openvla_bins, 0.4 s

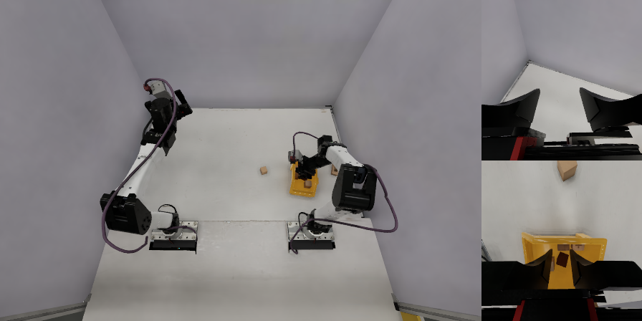R 295 64 1003, -55 32 77, 14 -87 47, 40. L -276 -226 844, -18 -75 64, 95 -31 -9, 92. Camera 967, 0 -49 -87

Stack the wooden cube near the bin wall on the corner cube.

128 129 130 128 128 128 111 128 128 128 128 128 128 255
